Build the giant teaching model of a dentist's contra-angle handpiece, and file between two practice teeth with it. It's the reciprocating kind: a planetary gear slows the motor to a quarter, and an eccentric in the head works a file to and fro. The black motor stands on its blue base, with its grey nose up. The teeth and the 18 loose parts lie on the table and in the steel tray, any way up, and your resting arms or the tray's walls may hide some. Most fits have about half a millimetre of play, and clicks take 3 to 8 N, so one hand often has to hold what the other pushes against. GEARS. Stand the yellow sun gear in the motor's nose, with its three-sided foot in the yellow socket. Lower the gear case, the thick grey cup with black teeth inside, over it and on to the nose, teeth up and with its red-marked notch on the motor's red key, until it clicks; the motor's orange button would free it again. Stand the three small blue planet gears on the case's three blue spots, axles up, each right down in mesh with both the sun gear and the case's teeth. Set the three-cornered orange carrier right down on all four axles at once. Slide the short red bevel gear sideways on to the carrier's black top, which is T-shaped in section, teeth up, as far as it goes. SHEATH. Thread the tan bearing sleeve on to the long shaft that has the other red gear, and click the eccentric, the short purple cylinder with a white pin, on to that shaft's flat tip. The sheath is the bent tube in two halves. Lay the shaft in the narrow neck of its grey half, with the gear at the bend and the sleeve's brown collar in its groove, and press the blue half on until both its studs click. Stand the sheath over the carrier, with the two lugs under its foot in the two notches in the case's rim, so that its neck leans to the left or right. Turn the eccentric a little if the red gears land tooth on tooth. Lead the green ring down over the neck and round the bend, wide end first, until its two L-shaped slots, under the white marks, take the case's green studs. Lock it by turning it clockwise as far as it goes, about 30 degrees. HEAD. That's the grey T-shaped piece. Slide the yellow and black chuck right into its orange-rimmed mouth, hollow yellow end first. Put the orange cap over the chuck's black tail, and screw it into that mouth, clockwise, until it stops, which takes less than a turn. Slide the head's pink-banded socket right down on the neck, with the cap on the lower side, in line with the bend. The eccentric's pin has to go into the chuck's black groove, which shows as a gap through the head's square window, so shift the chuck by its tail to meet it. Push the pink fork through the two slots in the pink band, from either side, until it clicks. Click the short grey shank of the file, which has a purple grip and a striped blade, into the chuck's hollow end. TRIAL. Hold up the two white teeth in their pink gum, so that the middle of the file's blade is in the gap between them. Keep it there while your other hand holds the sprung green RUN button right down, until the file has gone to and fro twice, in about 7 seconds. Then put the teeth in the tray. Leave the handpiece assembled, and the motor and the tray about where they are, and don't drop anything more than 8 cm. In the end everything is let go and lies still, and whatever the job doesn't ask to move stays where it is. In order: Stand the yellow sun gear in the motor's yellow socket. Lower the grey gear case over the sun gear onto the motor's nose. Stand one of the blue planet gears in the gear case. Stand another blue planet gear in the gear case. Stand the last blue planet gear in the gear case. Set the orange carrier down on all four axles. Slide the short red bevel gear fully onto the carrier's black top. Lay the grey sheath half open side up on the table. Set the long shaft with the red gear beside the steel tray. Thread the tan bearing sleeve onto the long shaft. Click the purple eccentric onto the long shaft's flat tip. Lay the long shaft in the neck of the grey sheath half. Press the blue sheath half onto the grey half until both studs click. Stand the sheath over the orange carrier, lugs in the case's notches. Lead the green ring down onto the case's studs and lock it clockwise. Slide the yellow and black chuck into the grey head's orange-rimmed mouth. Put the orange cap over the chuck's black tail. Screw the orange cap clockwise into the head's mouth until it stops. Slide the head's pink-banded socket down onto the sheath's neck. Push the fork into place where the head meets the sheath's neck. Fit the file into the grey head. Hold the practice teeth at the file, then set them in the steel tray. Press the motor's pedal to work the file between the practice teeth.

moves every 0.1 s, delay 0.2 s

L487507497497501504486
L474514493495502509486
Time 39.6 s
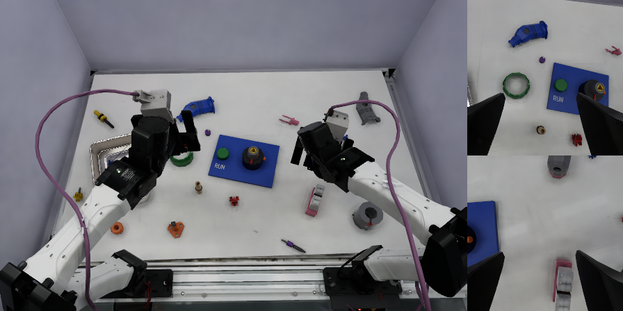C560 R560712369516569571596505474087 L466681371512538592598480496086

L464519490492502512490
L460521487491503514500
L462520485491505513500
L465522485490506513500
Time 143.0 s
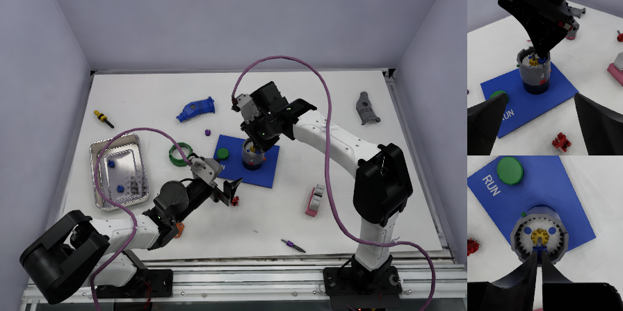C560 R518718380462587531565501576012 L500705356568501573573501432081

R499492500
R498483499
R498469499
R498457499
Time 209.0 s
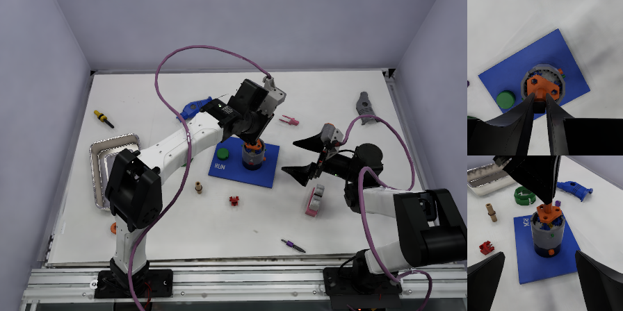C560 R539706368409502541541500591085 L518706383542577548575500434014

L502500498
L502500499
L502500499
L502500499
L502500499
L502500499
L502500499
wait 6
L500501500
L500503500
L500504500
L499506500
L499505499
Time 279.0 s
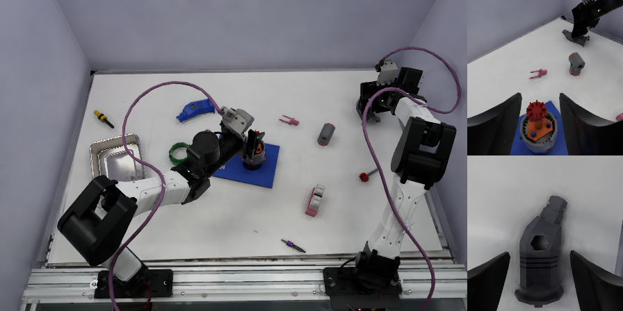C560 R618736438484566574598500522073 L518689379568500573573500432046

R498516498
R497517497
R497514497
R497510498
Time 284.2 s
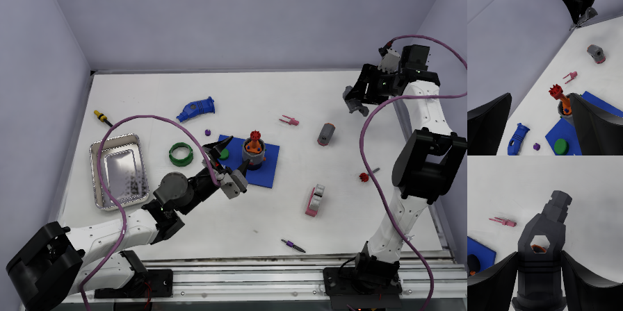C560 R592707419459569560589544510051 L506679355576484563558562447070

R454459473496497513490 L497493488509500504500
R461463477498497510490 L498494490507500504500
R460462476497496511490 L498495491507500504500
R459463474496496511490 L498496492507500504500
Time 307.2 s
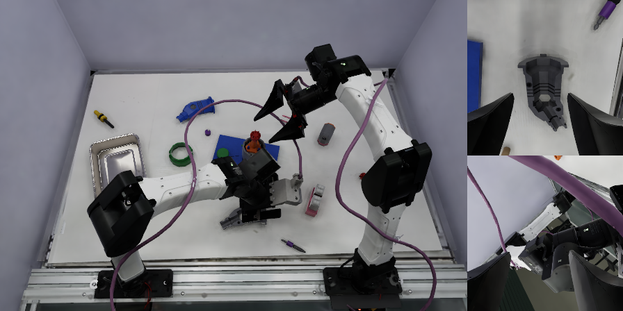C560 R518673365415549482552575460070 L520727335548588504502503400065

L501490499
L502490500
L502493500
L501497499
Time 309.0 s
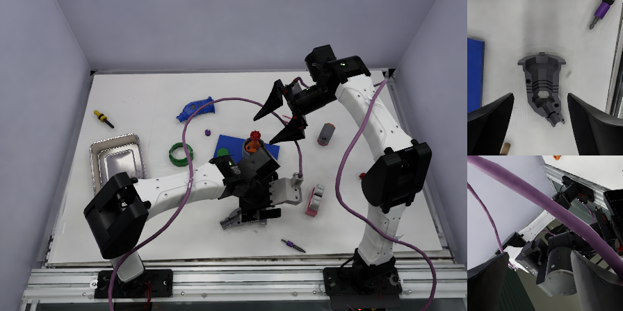C560 R519675365416551482553573458080 L520724335548587504502503400065

R542517502505510487500
R541518501505510487500
R540521502504509486500
R541524502503509486500
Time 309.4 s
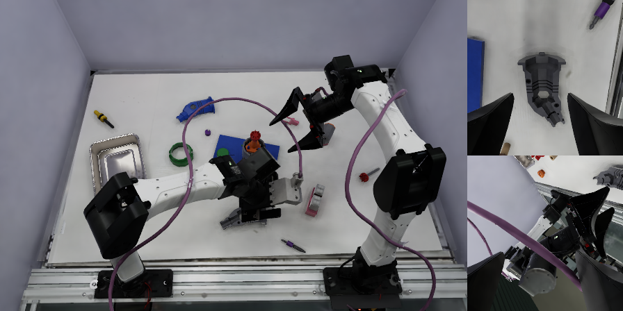C560 R531683366421560490556566450085 L520724335548587504502503400065

R541524503503509486500
R542524502502509486500
R543523502502509485500
R543522502501508485500
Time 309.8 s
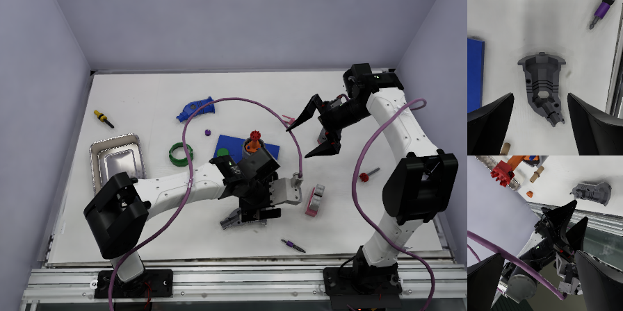C560 R544691366428570497558557443085 L520724335548587504502503400065

R542523502501508485500
R543524501500508485500
R543524500499507485500
R544523501498507485500
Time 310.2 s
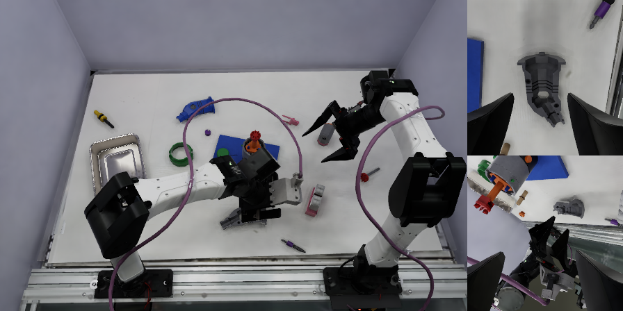C560 R556699367438579502559548435085 L520724335548588504502503400065

R544524501498506485500
R543526501496506485500
R544529500495506486500
R544530501494506486500
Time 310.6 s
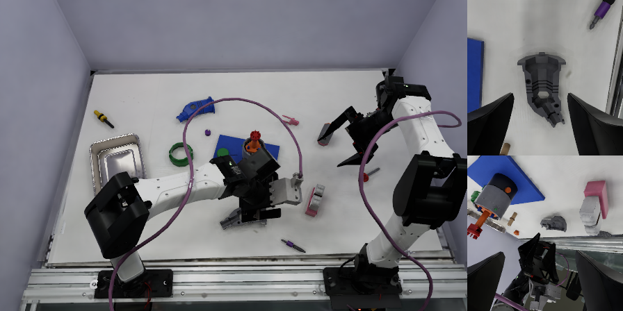C560 R569705368449586505559539429085 L520724335548588504502503400065

R545533500492505486500
R545534500491505486500
R545534500491504487500
R542530500491504488500
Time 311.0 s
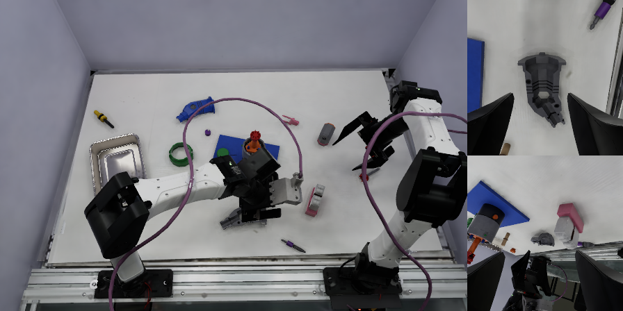C560 R582712369460592504557529423085 L520724335548588504502503400065

R542528500492503488500
R539525501493502488500
R534519503495501489500
R531515504496501491500
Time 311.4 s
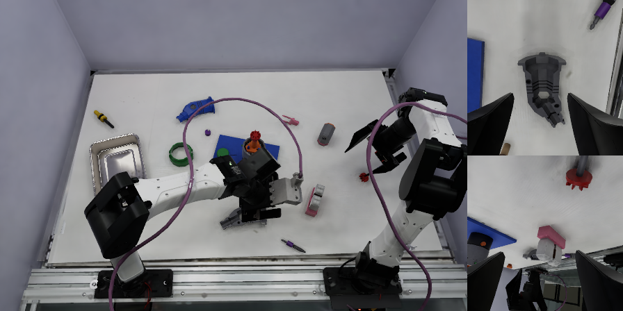C560 R593722369470595498555516418085 L520724335548588504502503400065

R527512504496501492500
R524511504496500493500
R520510503496500494500
R517508502497500494500
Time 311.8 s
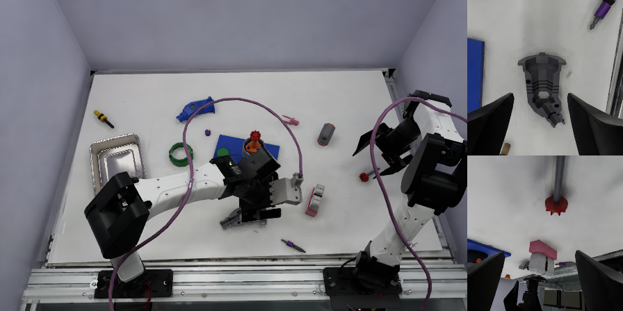C560 R601726369476597495554509417085 L520724335548588504502503400065

R515507501497500495500
R515506502497500495500
R515506502497500496500
R515507502497500496500
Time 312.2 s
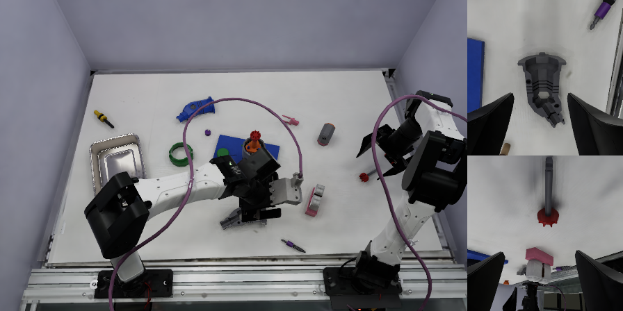C560 R604728369479598493554505416085 L520724335548588504502503400065

R513505500497500496500
R510503501498500497500
R507501501498500497500
R506501502
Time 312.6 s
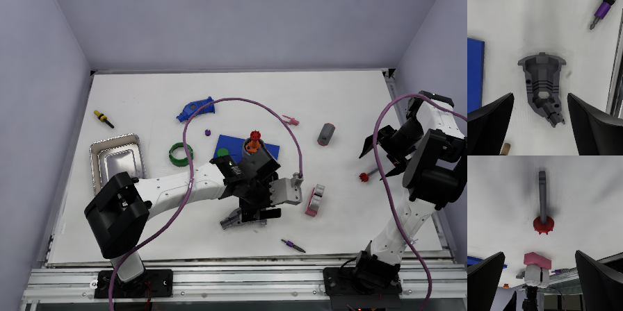C560 R607730370481598491554503416085 L520724335548588504502503400065

R506501501
R505502501
R504501499
R502501498
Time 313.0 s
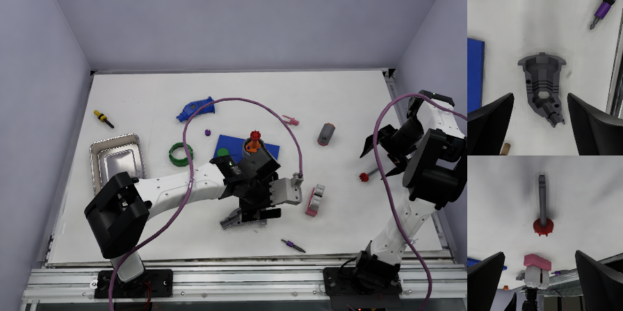C560 R608730370482598491554502416085 L520724335548588504502503400065

R501499498
R500499498
hold
hold
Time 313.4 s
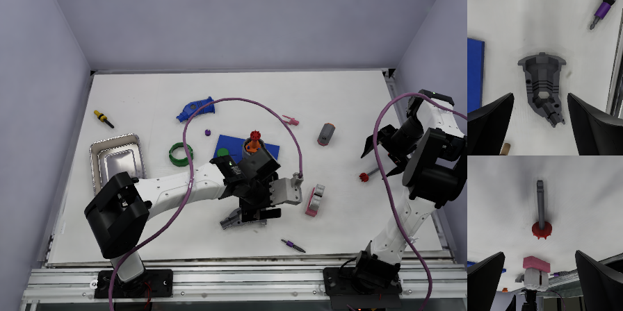C560 R609730371484598490554501416085 L520724335548588504502503400065

hold
hold
hold
R499511500501499500460
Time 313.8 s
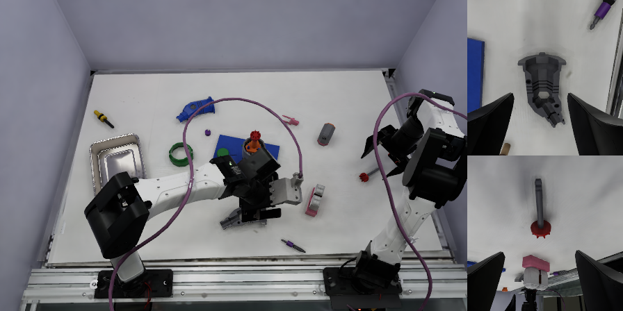C560 R609730370484598489554500416085 L520724335548588504502503400065

R499520499501499500460
R498524499501499500460
R498526500500499500482
R500524502501499500487
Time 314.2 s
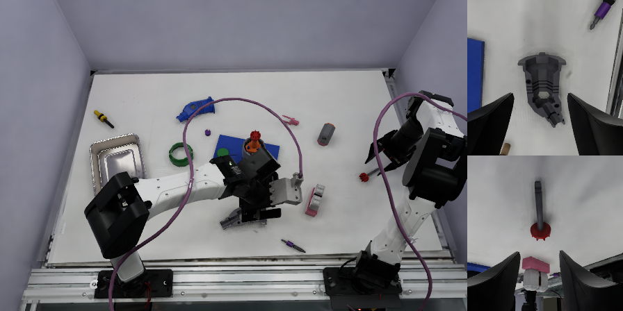C560 R608732370483598489554500416045 L520724335548588504502503400065

R500521503
R499519502
R499517502
R499516501
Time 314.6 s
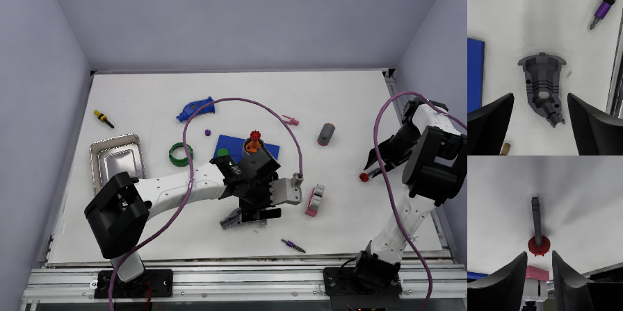C560 R608738369483598488554499416030 L520724335548588504502503400065

R499514500
R499514500
R499514500
R498512500
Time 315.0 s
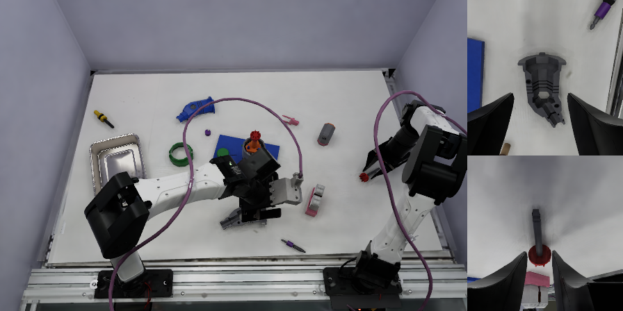C560 R609741370483598489554500416030 L520724335548588504502503400065

R498510499
R498507499
R498506499
R498505498
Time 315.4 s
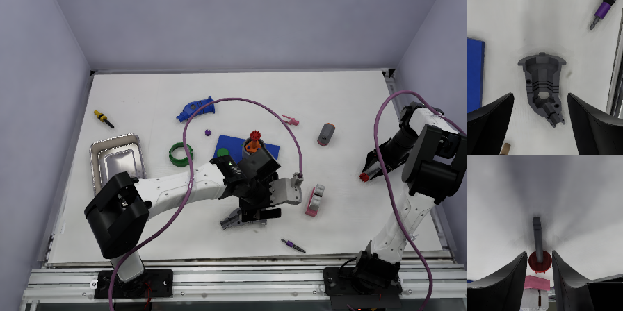C560 R609743370483598489554500416030 L520724335548588504502503400065

R498505498
R498504499
R499502500
hold
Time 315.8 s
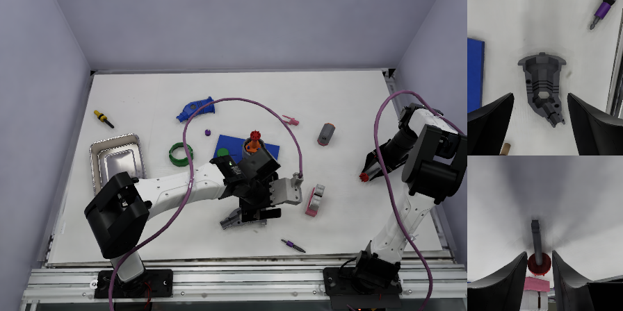C560 R608744370483598489554500416030 L520724335548588504502503400065

hold
hold
R499499500500500500470
R499499500500500500470
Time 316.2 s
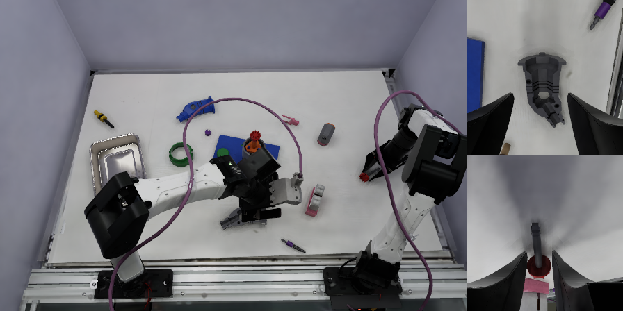C560 R609744370484598489555500416030 L520724335548588504502503400065

R499499500500500500482
R500499500500500500493
R500499500500500500493
R500499500500500500493
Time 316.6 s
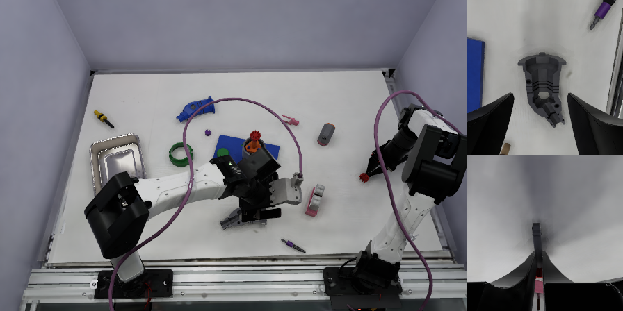C560 R609744370484598489555500416007 L520724335548588504502503400065

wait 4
R500493500 L486495501500496499521
R500486500 L472490503501491498521
R499480500 L459485504501487497515
R500480501 L464483503502488497500
R496470503502499499493 L465481503502486496500
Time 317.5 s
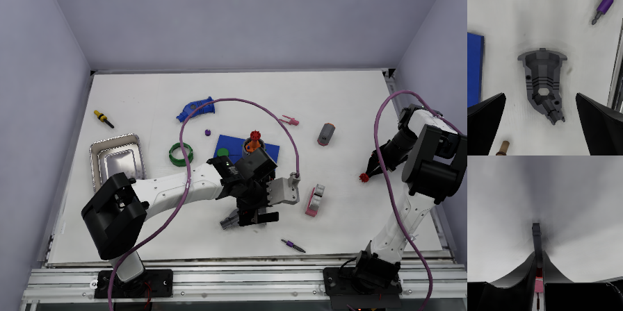C560 R608744369483598488555500416007 L516724335548588505504504400085

R492461503503498499493 L462485500500485498500
R488451502504496499493 L453489499499483499500
R489457504504496498493 L463490500499485499500
R479461501504492498493 L463490498499485499500
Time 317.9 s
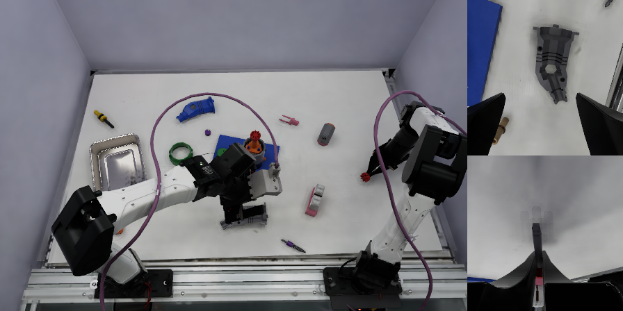C560 R608740368483598487555499417007 L506718337551585515517507402085

R469466498503488498493 L461492496498484499500
R461466495503485498493 L454494496497482500500
R457466495504482497493 L449490497498479499500
R457469493505481497493 L450488497499479498500
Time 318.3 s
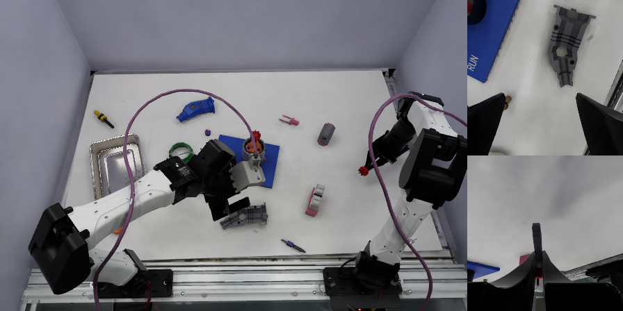C560 R602731369485598489562501421007 L496713339551582524531508405085

R463475492504483497493 L455493495498481499500
R463479491504482496493 L455494495497480499500
R462482490505481496493 L455495495497478499500
R468485491504484496493 L461499494496481500500
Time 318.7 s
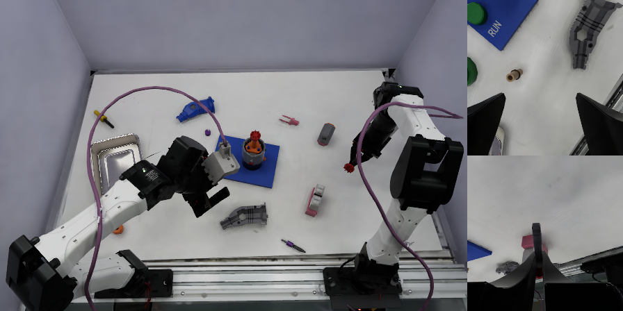C560 R588723368488599491575503434007 L483706341549579537549509413085

R466485492506483496493 L460498494497480499500
R465485494507482496493 L459497494497479499500
R473487495506485496493 L465500494496481499500
R468487496508482497493 L464498494497480499500
